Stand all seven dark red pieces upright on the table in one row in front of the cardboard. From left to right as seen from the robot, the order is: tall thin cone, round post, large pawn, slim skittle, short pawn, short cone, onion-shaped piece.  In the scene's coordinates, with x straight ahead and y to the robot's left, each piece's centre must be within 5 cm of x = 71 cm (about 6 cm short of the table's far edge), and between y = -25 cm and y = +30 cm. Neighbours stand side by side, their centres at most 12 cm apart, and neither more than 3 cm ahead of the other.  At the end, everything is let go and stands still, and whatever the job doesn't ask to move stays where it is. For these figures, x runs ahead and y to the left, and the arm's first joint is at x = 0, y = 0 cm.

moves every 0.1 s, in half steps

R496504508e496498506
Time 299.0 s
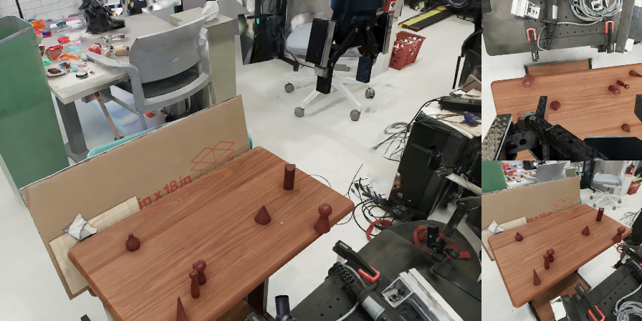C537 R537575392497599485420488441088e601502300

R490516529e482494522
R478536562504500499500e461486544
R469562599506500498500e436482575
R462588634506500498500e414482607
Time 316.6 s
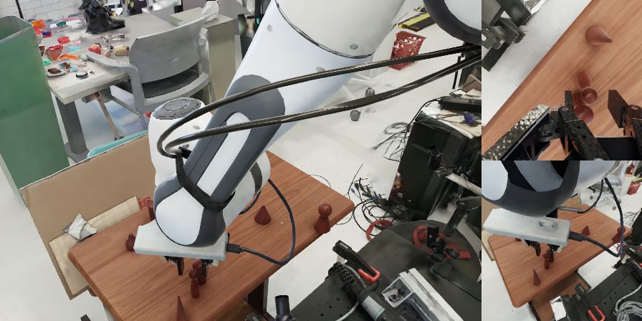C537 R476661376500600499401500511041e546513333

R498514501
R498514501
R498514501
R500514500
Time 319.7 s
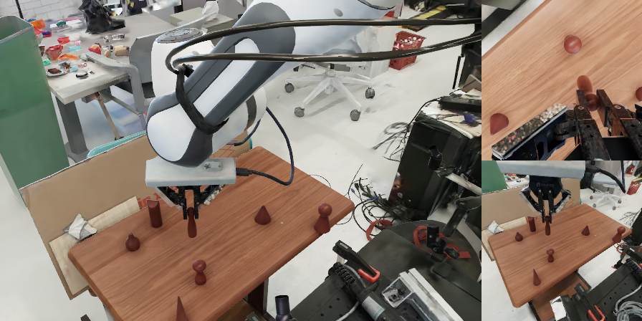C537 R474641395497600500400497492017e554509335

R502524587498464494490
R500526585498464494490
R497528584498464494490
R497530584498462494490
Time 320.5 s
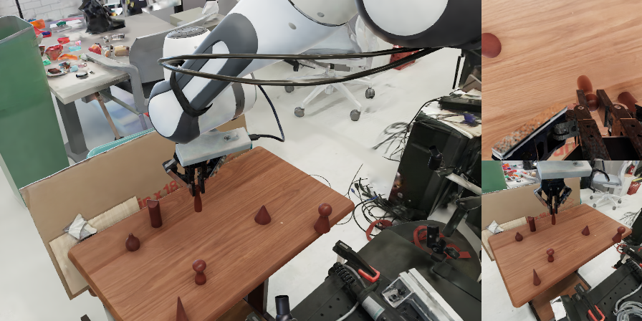C537 R475650422498600501410499456017e545520349

R493528584496468495490
R491528584496470495490
R491528580496476495490
R491526574499480496490
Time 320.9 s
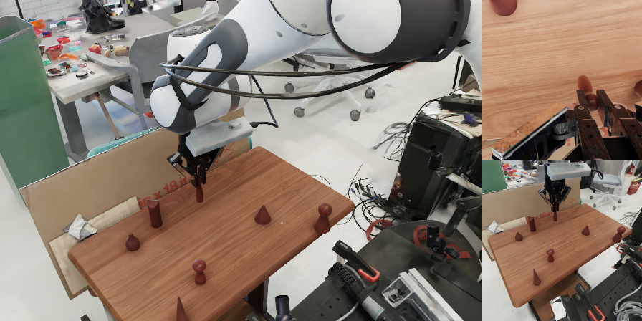C537 R475655436499600501419499442017e542528357

R490522559499486496490
R492522546499490496490
R493522533496494495490
R495520526496498495490
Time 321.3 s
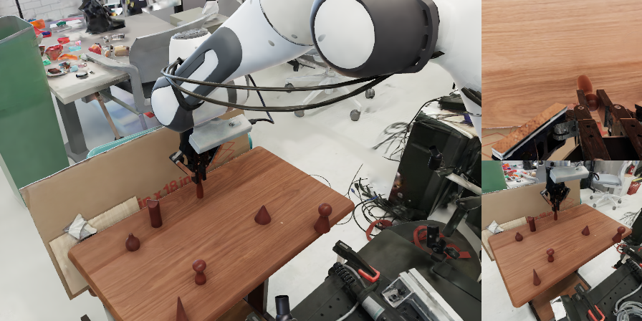C537 R474659443499600501422499438017e540534362

R495518521
R497510514
R496510508
R498510501
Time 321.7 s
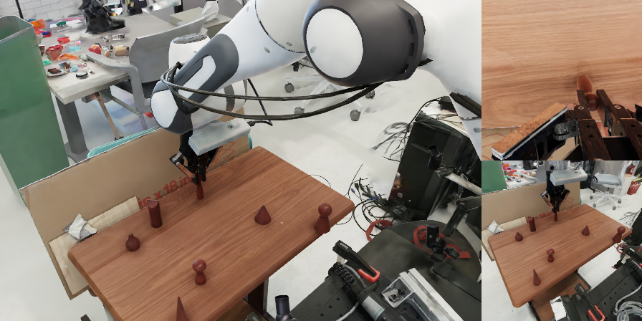C537 R474662445499600500421500438017e539537364

R499510498
R499506498
R500506500
R500506500
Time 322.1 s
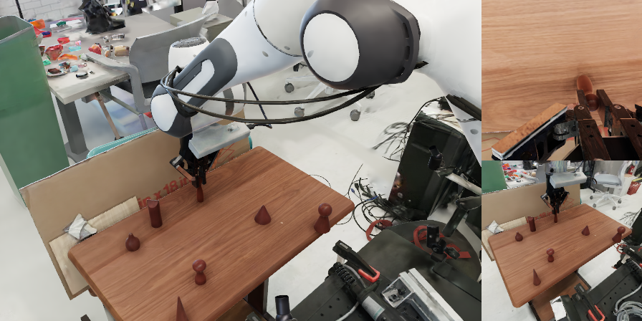C537 R474664445500600500421500438017e538538364

hold
hold
hold
hold
hold
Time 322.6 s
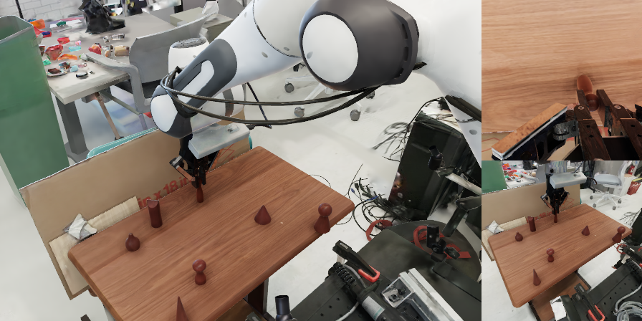C537 R474664445500600500421500438017e538538364

hold
hold
hold
R502500499499500498528
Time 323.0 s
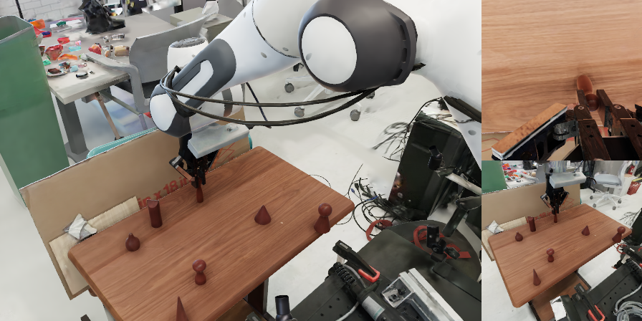C537 R474664445500600499422500438017e538539365

R502500499500500500528
R502500499502500499528
R500498500502500499519
R501496502502500499510
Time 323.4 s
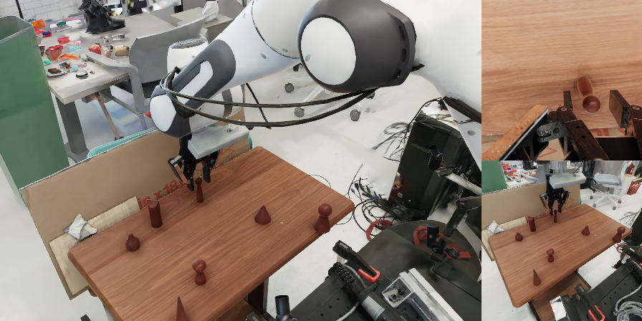C537 R474664445501600499422500438044e538539365

R501496502
R501496502
R501496502
R501496502
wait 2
R500478500
R500458500
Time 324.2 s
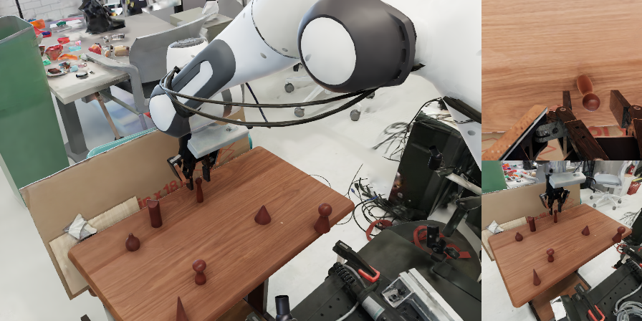C537 R473663445500600499422500438045e538538364

R494422489500504500500
R490392478500508500500
R476404458499518498526
R465428440499526496526
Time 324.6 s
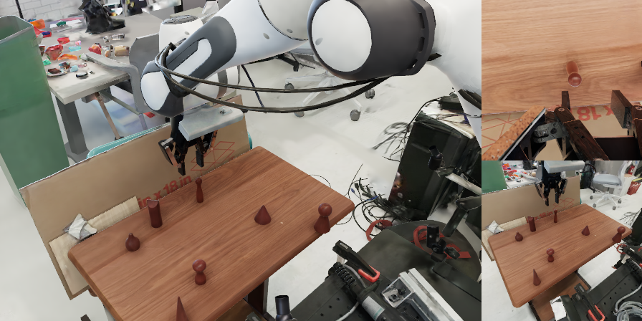C537 R469651444499600500420499441052e539534361

R459464426499534496524
R458488422499540496515
R461504423499544496506
R461510425499548496500
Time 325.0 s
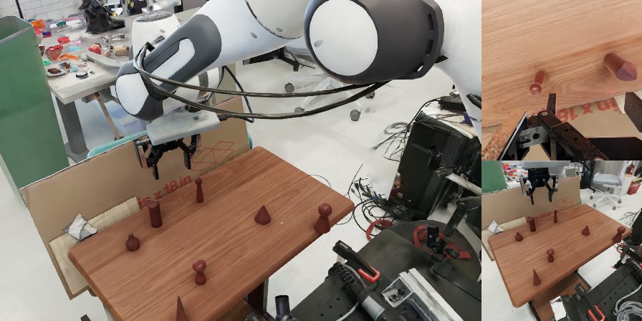C537 R460648433500600501410500456072e536532356

R461516429497550499500
R460524432497552499500
R459534436498552501500
R458546439498552501500
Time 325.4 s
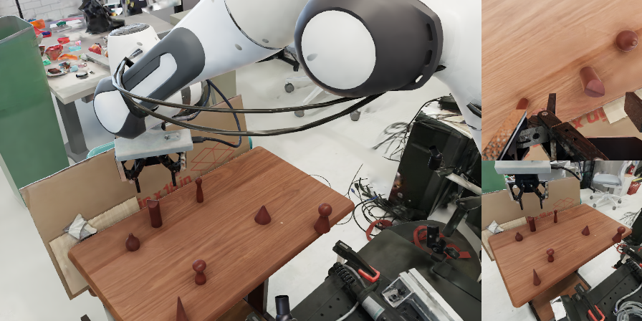C537 R453649424501600500403501475072e533532352

R456556444499548503500
R456560450501546502500
R467548468501534502500
R469544475501528502500
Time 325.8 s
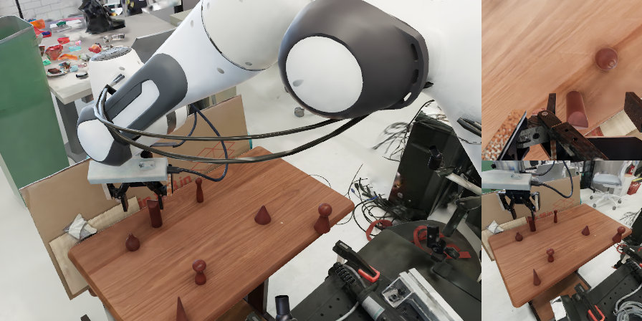C537 R447657414502600500400502497072e528535348

R471538481501526504500
R470534483500524504500
R471532485500520504500
R474528486500516504500
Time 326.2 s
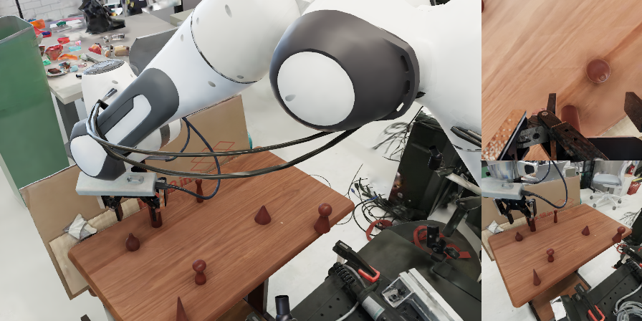C537 R444660411501600500400501505072e526537347

R475526490501512502500
R478524493501510502500
R479522495501508502500
R481522494499508503500
